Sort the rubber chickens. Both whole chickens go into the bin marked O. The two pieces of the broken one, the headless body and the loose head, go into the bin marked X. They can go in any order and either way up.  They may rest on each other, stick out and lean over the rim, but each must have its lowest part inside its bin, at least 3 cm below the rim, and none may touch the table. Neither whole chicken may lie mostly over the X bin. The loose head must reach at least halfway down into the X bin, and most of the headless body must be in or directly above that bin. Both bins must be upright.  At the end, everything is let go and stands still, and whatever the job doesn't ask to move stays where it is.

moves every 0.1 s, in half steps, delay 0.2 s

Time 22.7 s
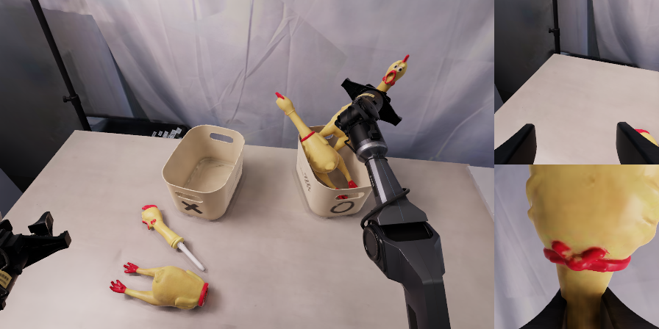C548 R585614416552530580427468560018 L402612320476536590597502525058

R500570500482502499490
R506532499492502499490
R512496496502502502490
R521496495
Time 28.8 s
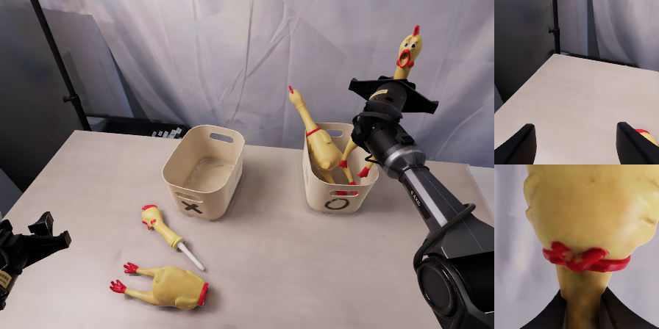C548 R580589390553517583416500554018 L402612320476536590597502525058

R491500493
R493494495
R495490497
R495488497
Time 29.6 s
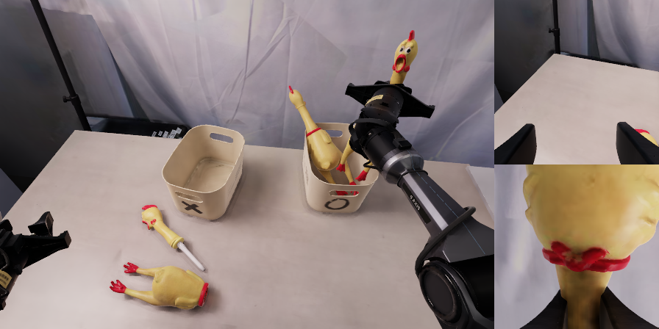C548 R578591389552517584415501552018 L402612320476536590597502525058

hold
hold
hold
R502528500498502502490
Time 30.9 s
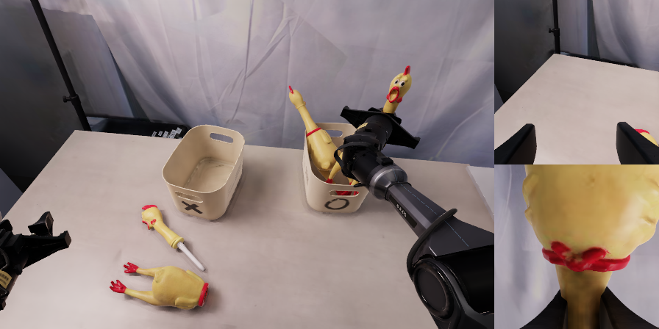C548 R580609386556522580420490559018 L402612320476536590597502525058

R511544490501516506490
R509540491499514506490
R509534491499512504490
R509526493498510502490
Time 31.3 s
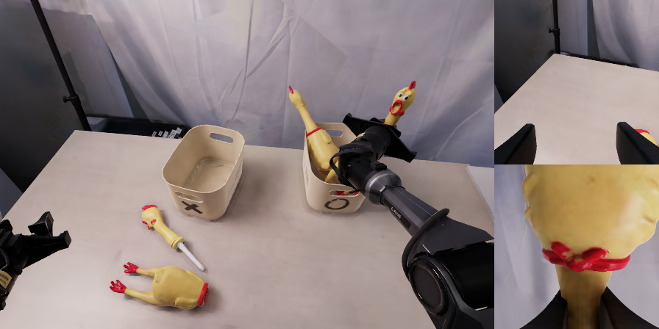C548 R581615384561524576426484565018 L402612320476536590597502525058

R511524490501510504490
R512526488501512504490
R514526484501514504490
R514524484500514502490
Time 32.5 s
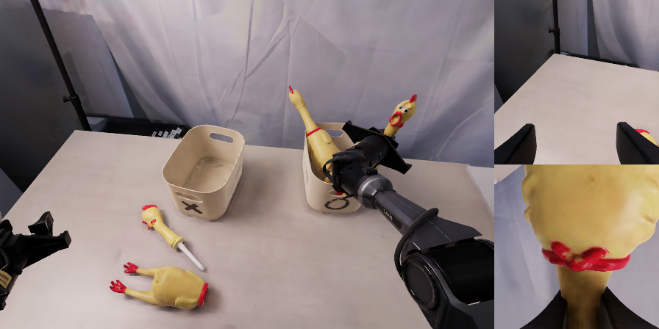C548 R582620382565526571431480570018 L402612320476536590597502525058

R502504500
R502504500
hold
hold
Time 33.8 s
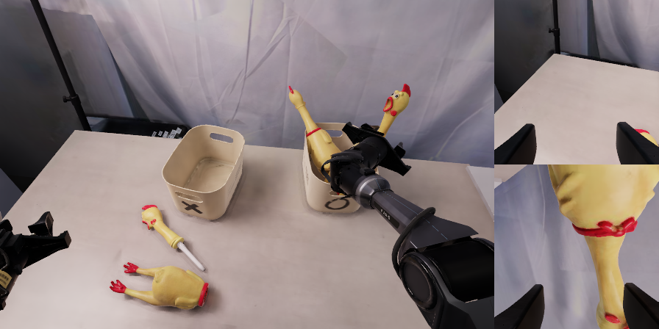C548 R583621381567526570433481571057 L402612320476536590597502525058

R464482461509504521500 L529520518485526522500
R448476435515508536500 L544530526479540535500
R438474420519508548500 L555536532474548542500
R451478410525514559500 L564540535472554546500
R464482404526516567500 L566544537473558548500
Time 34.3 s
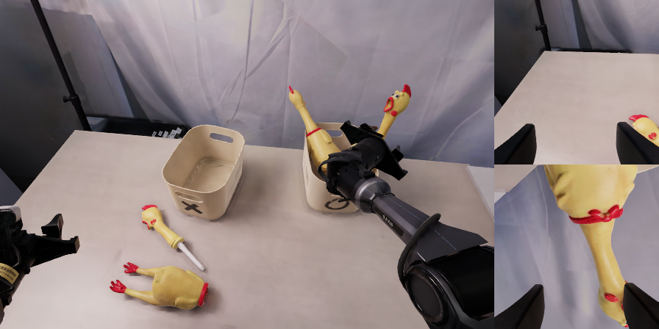C548 R577618375565530570437470572057 L406615323483541589598517511058

R484488405526520571500 L566542535473560550500
R497492408527522573500 L566540535475562550500
R504496415527522573500 L564538535475562548500
R507498420529520575500 L562540536475562548500
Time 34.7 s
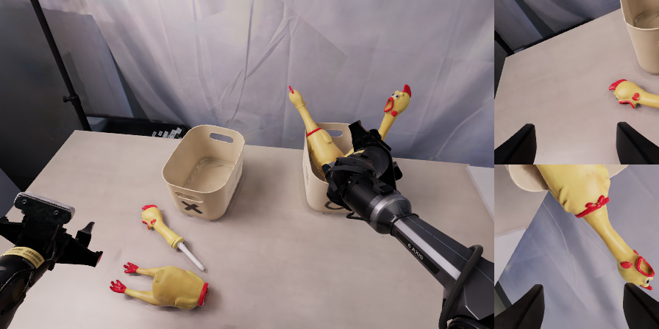C548 R572613360560541569460441570057 L416624328498554584588541476058

R509500424531520574500 L559544534475562548500
R512500428531520574500 L559548532475562548500
R510502428531522574500 L555552529474562546500
R510502430531522572500 L553552529474564546500
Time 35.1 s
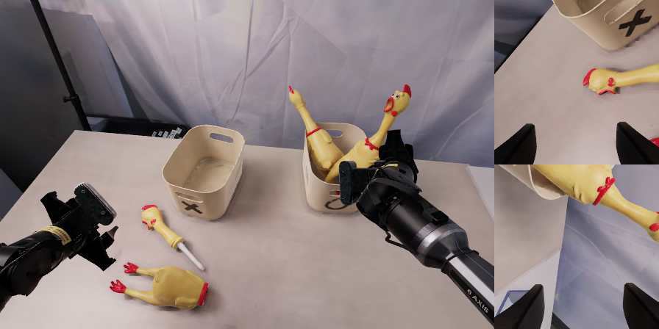C548 R574612346551552568496422562057 L425631334508567574559556442058

R506504430533522572500 L548554527474566544500
R506504432535522572500 L546556528472566544500
R503504433535524572500 L542558526474566542500
R501502435535524572500 L540560527474568542500
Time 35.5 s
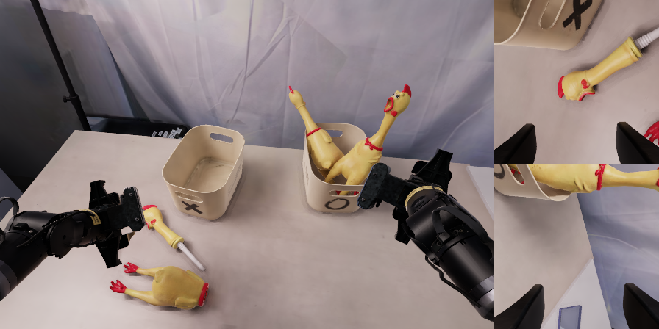C548 R577612334540558571535419546057 L433641339512581558519556419058

R499502436537526572500 L534562525473570540500
R497504438539526571500 L532562526473570540500
R495504440538528569500 L527558522475566538500
R493504440538528569500 L523554519477562534500
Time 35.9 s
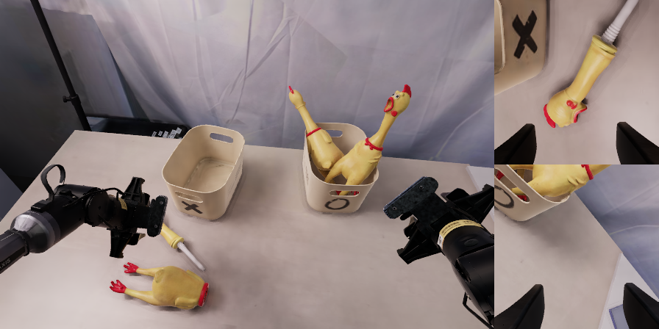C548 R579612322530558576570432524057 L438651344511590541476543413058

R494504442538528569500 L516546516480554529500
R494504444540528567500 L514540512482548527500
R493504451537526561500 L509526505488530518500
R494502456536526555500 L504512499494516511500
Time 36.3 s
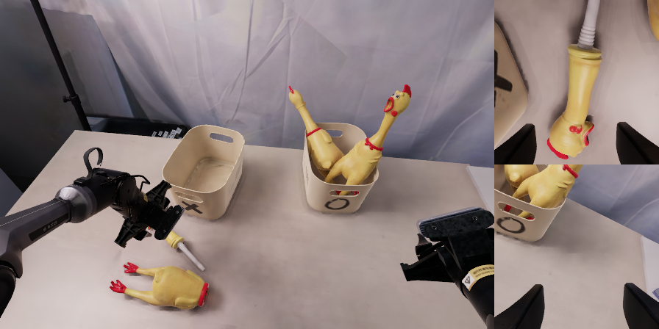C548 R579614311524553582592460499057 L442660348506596527443526422058

R497500464531522548500 L499504496497508505500
R498502470528520542500 L501500496496504503500
R498498484520512527500 L501500496
R499496496514506514500 L499500496
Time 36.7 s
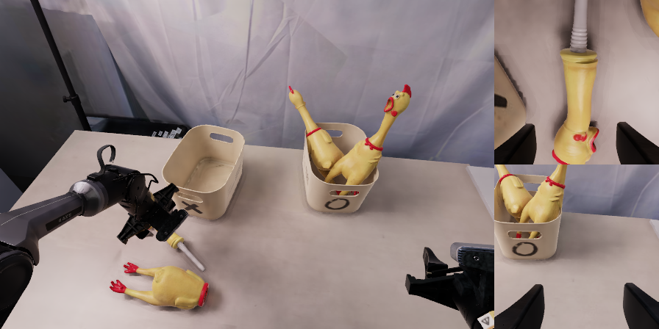C548 R578615302522545587598490481057 L443662349504597524435521427058

R500494502509502505500 L499502496
R503494504506502501500 L499502496
R503494504506502499500
R503494504506502499500
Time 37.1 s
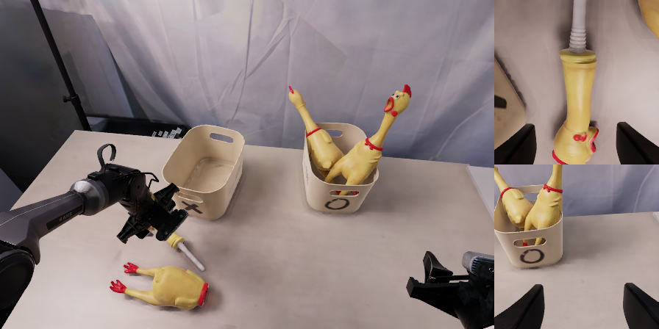C548 R577615301521542588597500477057 L443662349504597523435520427058

R500496502
hold
hold
hold
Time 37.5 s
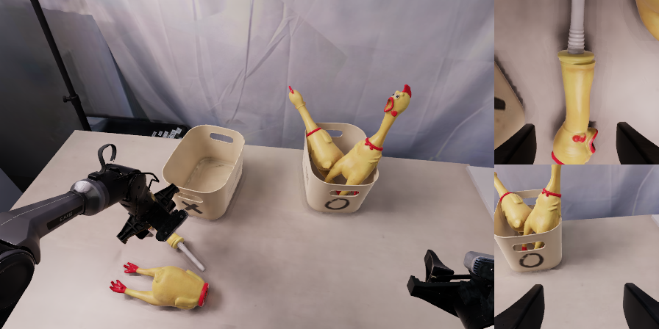C548 R578614301522540589597500476057 L443662349504597523435520427058

hold
hold
hold
hold
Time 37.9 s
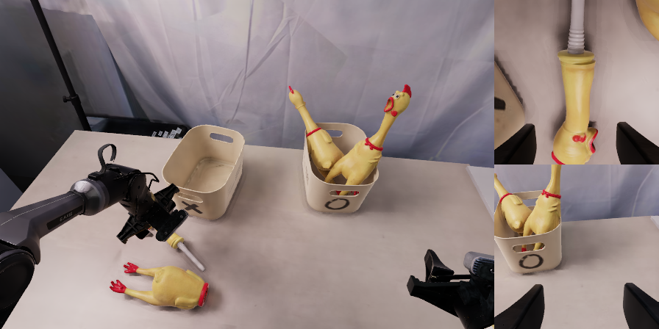C548 R578614301522540589597500476057 L443662349504597523435520427058

hold
L503528508
L504558514500502502500
L505578518
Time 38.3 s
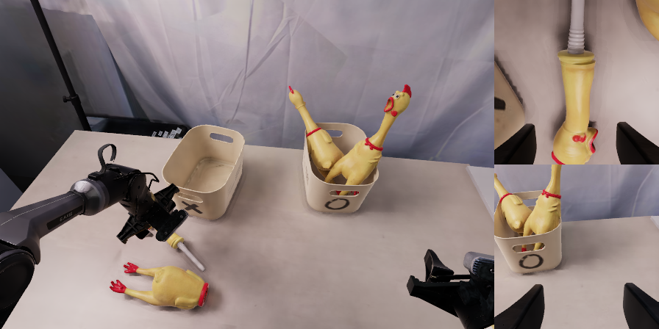C548 R578614301522540589597500476057 L443662349503597523435519427058

L502586516
L500576512
L499564510
L501538506502500500460
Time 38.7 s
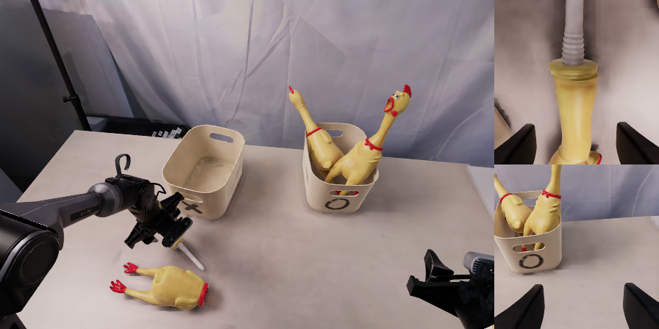C548 R578614301522540589597500476057 L443674351502598522434518427058

L500518502502500498460
L500506500502500498460
L499504496500498498476
L499504496500498498482
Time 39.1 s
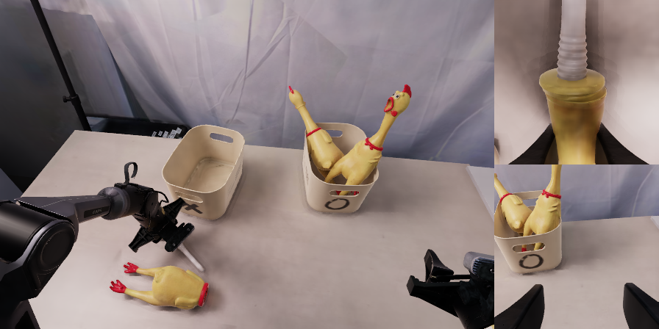C548 R578614301522540589597500476057 L443680352502597522433518428022

L501504496500496498482
L499504496500498498482
L502474484499494494490
L502444469499490492490
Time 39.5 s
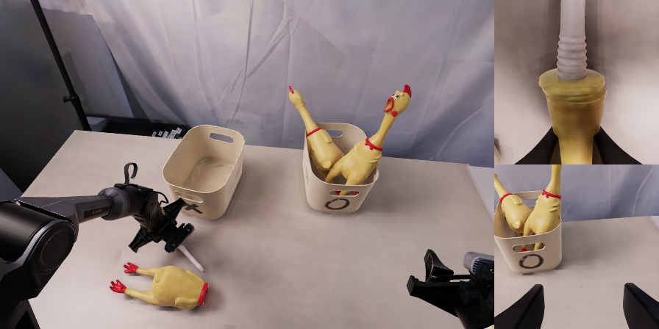C548 R578614301522540589597500476057 L443680352503597523432518429020

L507408465498488486490
L510384468499486482490
L518370485501482478490
L523362503503482477490
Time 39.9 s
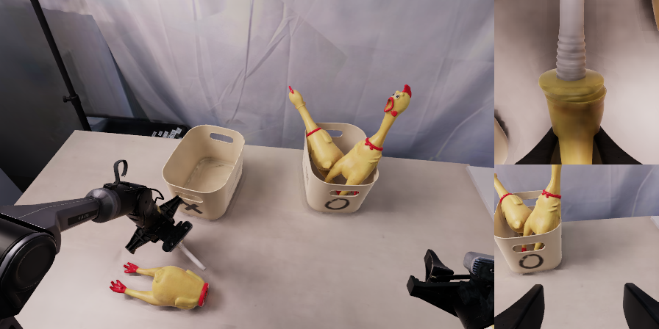C548 R578614301522540589597500476057 L444672348506597523436521426020

L518400510502486484490
L507442507501490490490
L500476502499494496490
L496486503
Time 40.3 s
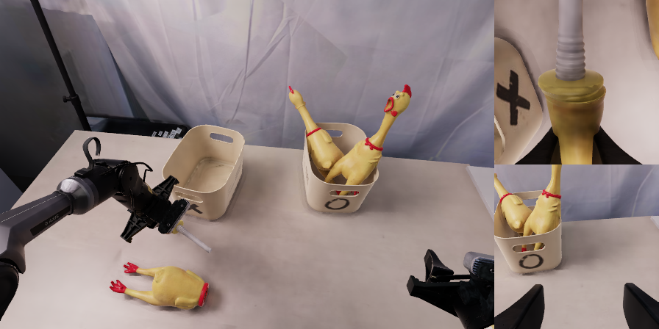C548 R578614301522540589597500476057 L448655348515596523444527422020

L497486505
L499486506
L499488506
L499490504
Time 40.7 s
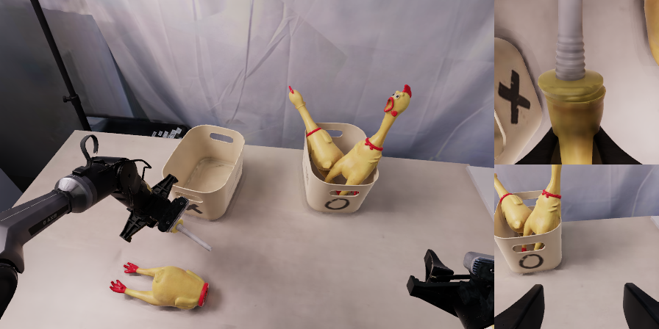C548 R578614301522540589597500476057 L448654347515596522445527421020

L498494502
hold
hold
hold
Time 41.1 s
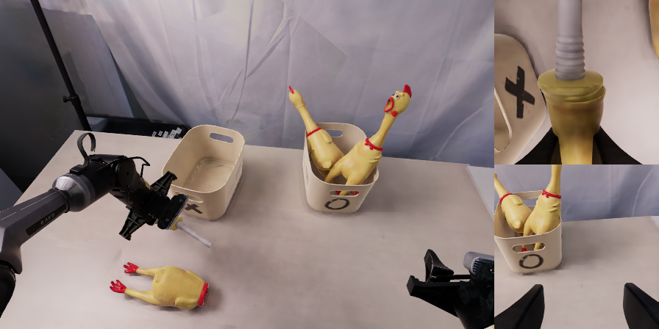C548 R578614301522540589597500476057 L448652348515596523446528420020

hold
L510468513501496494490
L520436523500492488490
L536406539499486478490
L547396544498484472490
L571408557495482466490
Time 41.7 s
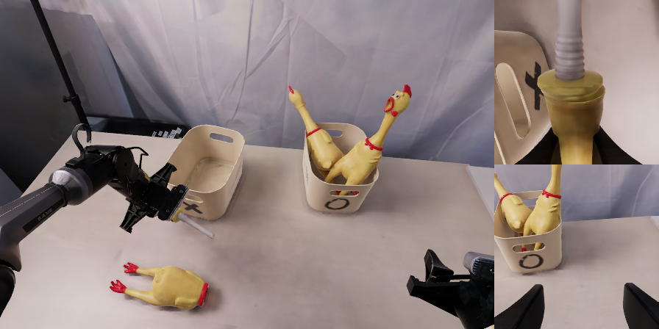C548 R578614301522540589597500476057 L449646351518595525450531419020

L591424568491484463490
L608454579486484458490
L619478586483484454490
L605516600481484450490
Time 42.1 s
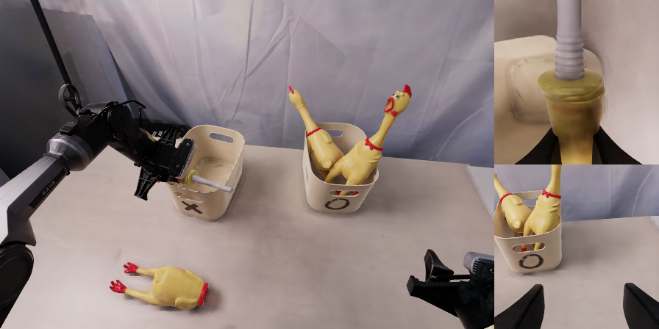C548 R578614301522540589597500476057 L460629362533590528465539415020

L593542610479484451490
L565570616477484453490
L538584624477480455490
L514596613480482462490
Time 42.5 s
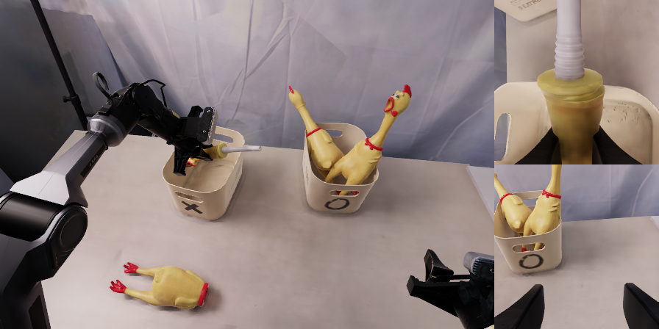C548 R578614301522540589597500476057 L477630379553581524483538409020

L504598598483484468490
L502592570487488480490
L505582552492490487490
L509566533495494495490
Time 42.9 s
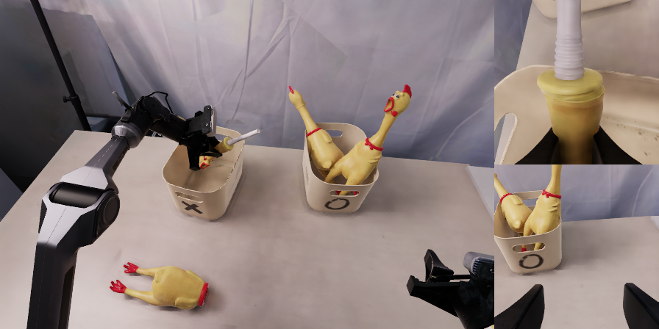C548 R578614301522540589597500476057 L479647397565573521499529404020

L512554527498494498490
L510532517
L509516509
L511508505
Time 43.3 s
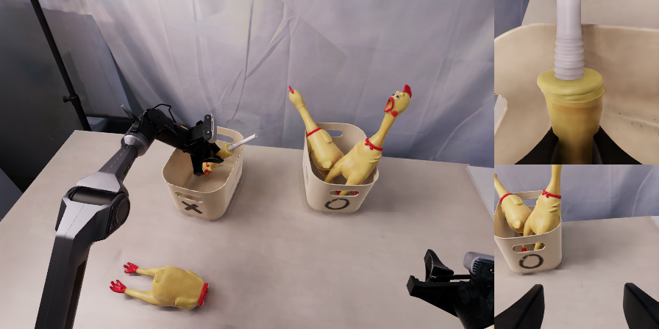C548 R578614301522540589597500476057 L479657402567572521503526403020

L510504503
L510506503
L510508503
L506506501
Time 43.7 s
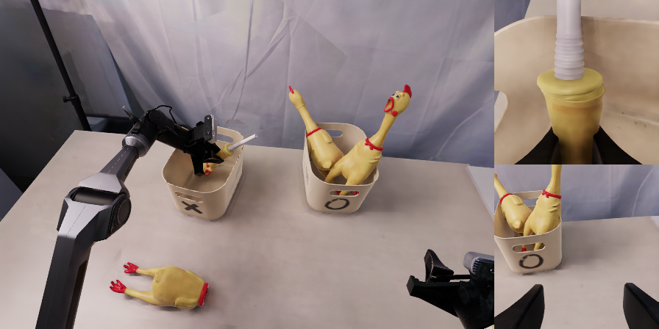C548 R578614301522540589597500476057 L479658403566572522504526403020

L504504501
hold
hold
hold
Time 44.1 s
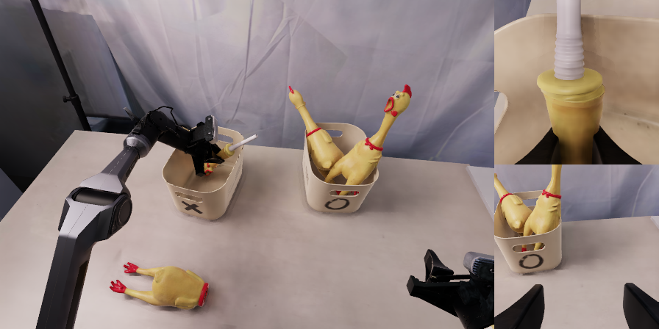C548 R578614301522540589597500476057 L479659403566572522504526404020

hold
hold
hold
hold
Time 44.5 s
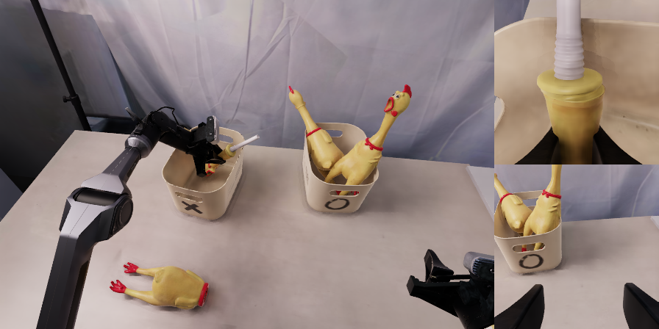C548 R578614301522540589597500476057 L480659403566572522504526403020

L500500500500500498537
L500500500500500498537
L498500500500500500528
L498502500500500500508
hold
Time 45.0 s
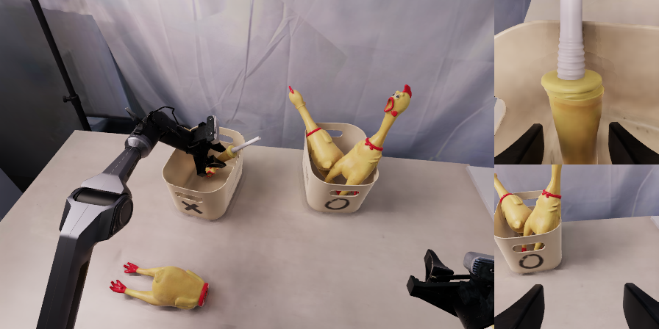C548 R578614301522540589597500476057 L480659403567571522504526403051

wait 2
L485480492501498510500
L469458484503496518500
L458432464504494528500
L454414448503494534500
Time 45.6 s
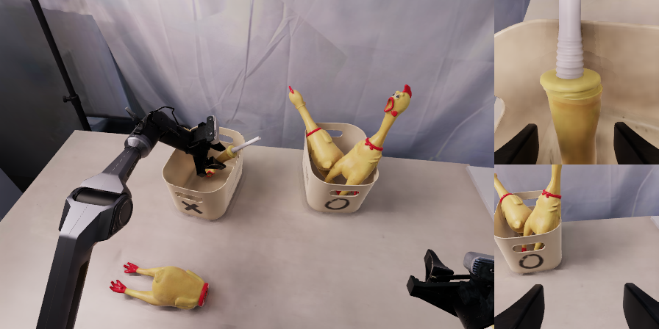C548 R578614301522540589597500476057 L480658402565572522504526403054

L460414417502496540500
L466420390498498545500
L476436364496500545500
L479448354496500545500
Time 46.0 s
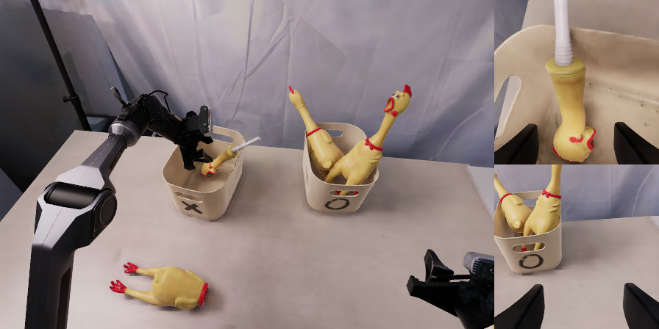C548 R578614301522540589597500476057 L472644395551582527503529404054

L476472350494500545506
L472492348495498547506
L470518351493500550515
L469534351493500550512
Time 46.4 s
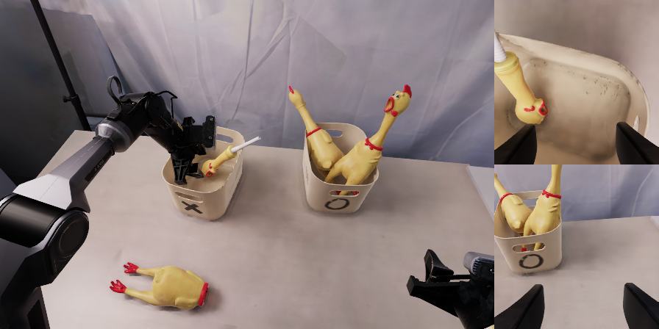C548 R578614301522540589597500476057 L469636371530592525495528404059

L467548357493502548517
L464554360495500547512
L463558366496502545517
L459560372498502543512
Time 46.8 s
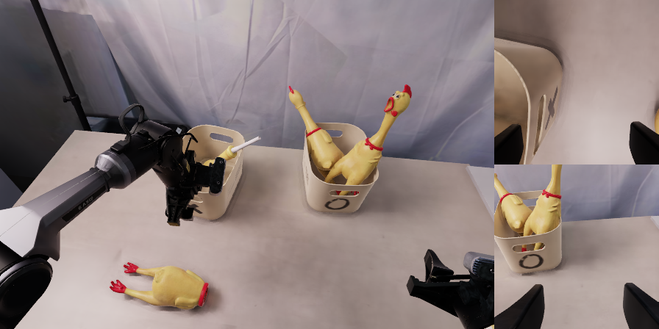C548 R578614301522540589597500476057 L465641347506598520487521403080

L461558386501502538512
L463554400503502534506
L468546418504504528500
L470540432505504521500
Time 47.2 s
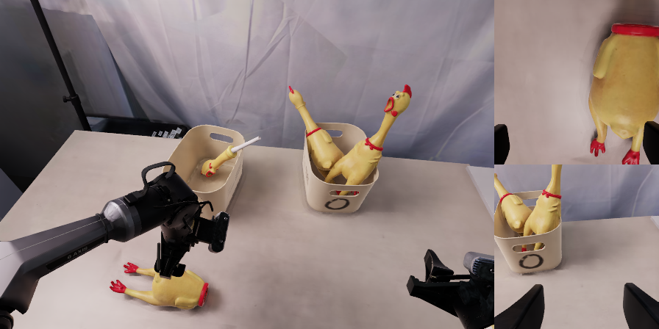C548 R578614301522540589597500476057 L460651325484597517481514403098

L480522460506502513500
L488508486505502507500
L496498501
L497496505
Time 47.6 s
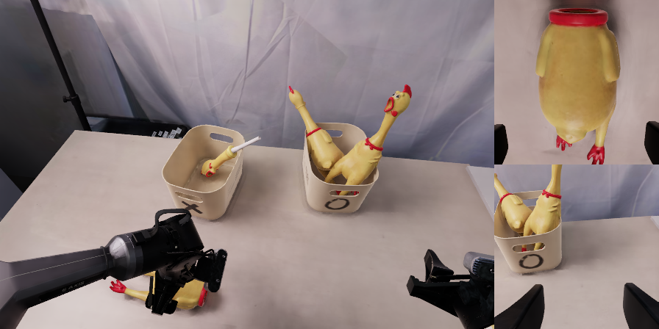C548 R578614301522540589597500476057 L456657313474595517478512403099

L497496505
L497496505
L496498503
hold
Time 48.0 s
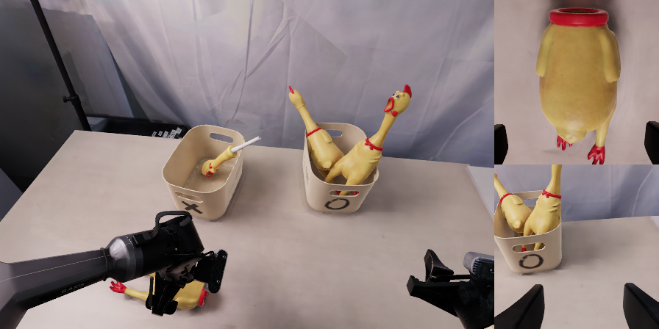C548 R578614301522540589597500476057 L456657314474595519477513403099

hold
hold
hold
hold
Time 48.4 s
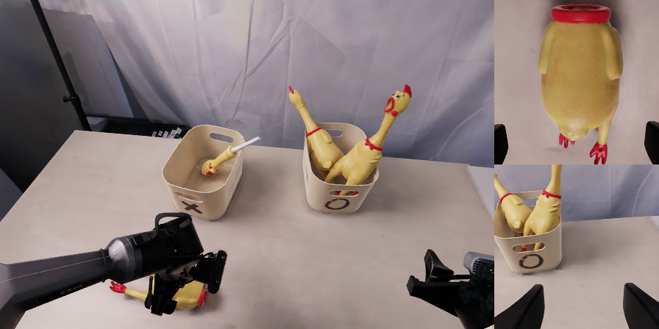C548 R578614301522540589597500476057 L456657314473594520477514404099

L497528507
L492558511502498502500
L492560513
L490570514
L486576514
L485564510
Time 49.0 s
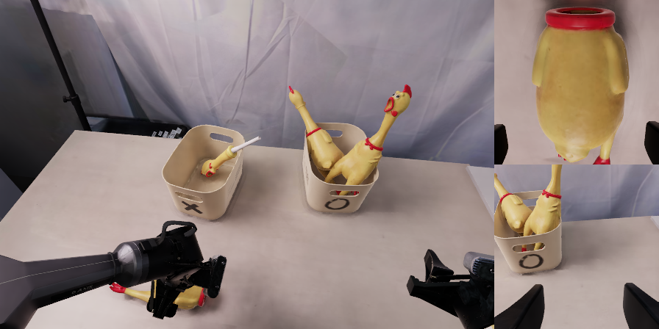C548 R578614301522540589597500476057 L455664315474594521476515404099

L485560508
L487556508
L487542506498498500460
L490524503498498500460
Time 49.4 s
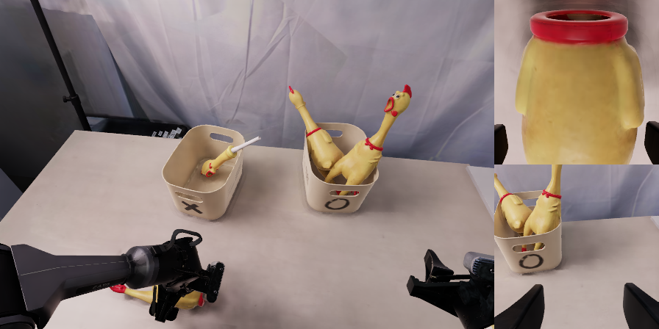C548 R578614301522540589597500476057 L454674316474594522476515404099

L494510503498498502460
L494508501498498502460
L492508501498498502460
L494508503498498502460
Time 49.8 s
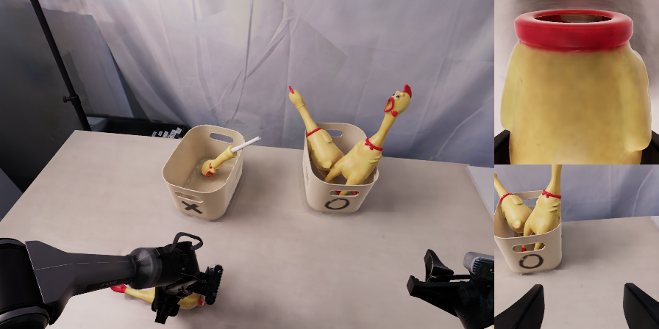C548 R578614301522540589597500476057 L453677316474594521476515404077

L503480520500498498490
L511452537503496492490
L524418557508498485490
L533394564509498480490
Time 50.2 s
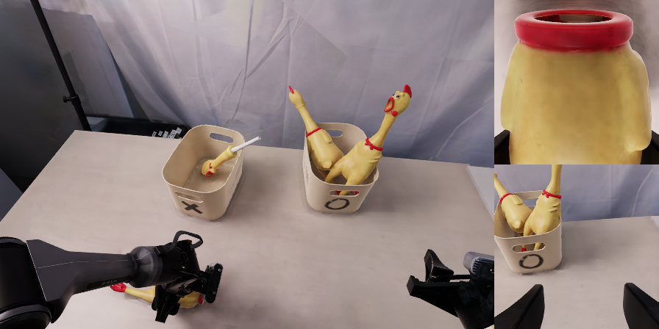C548 R578614301522540589597500476057 L453676318474594521477516404077

L538378567511500478490
L536372570511500476490
L524410543506502483490
L515448518503502490490
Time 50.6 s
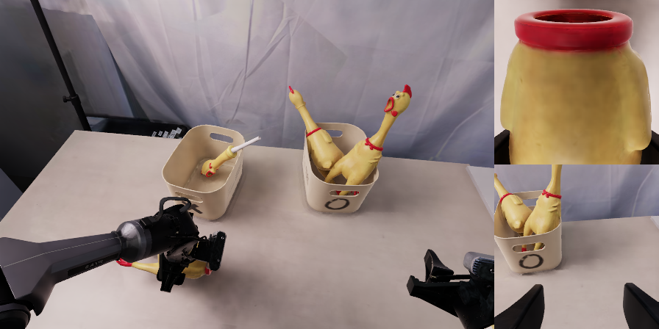C548 R578614301522540589597500476057 L458662329483595526481523405077

L508478499
L505486495
L506484497
L506484497
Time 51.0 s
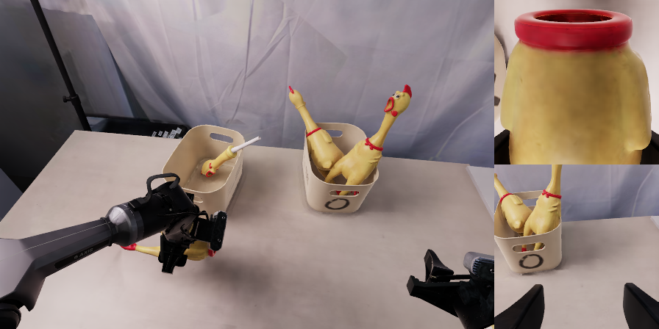C548 R578614301522540589597500476057 L459655334487595528481526405077

L506486497
L504490499
L504496499
hold
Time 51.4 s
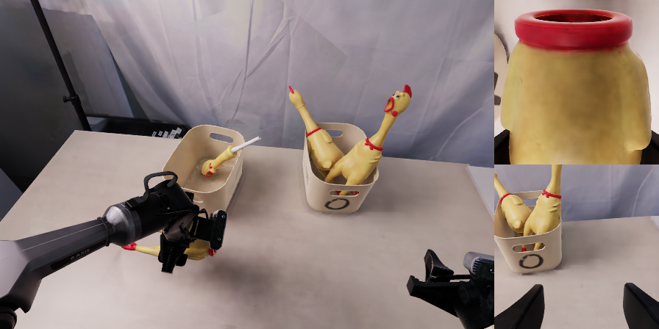C548 R578614301522540589597500476057 L460653333488595528482526405077

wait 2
L508474517501500494490
L515446532505500489490
L522418551508500483490
L521406560509500480490
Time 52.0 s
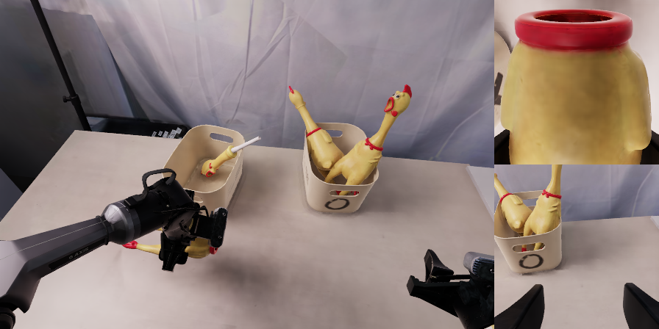C548 R578614301522540589597500476057 L461651335490595529482527405077

L524398567509502477490
L527394573510502472490
L534402582508504469490
L539414591507504467490
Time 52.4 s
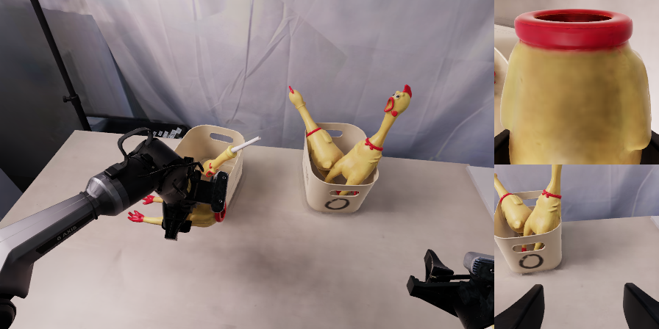C548 R578614301522540589597500476057 L465634345502594534486534407077

L549440604505506461490
L557458615502506457490
L551496618493506454490
L543526617487504451490
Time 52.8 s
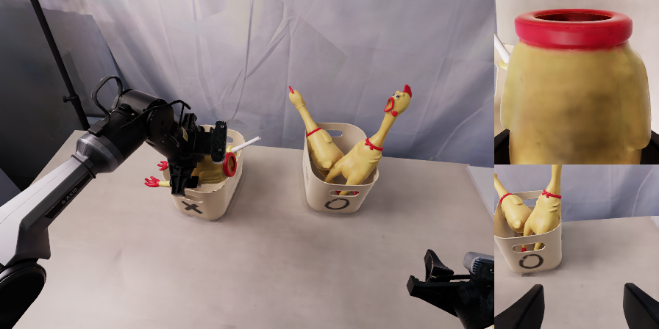C548 R578614301522540589597500476057 L472619361522590539491541409077

L516570597477502453490
L493600578469500456490
L479610553468498462490
L475610538471496466490
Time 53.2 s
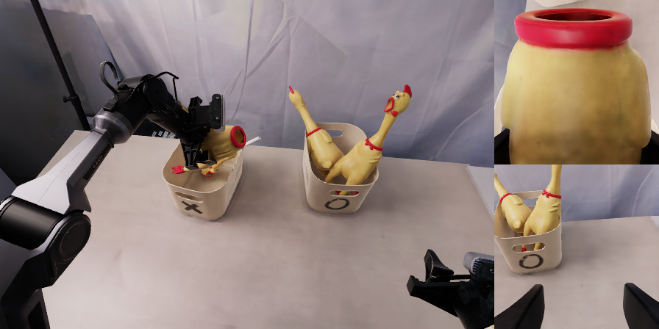C548 R578614301522540589597500476057 L477625378545584530500534406077

L481596521476496473490
L490584512479496479490
L497568505484496484490
L500558500486496488490
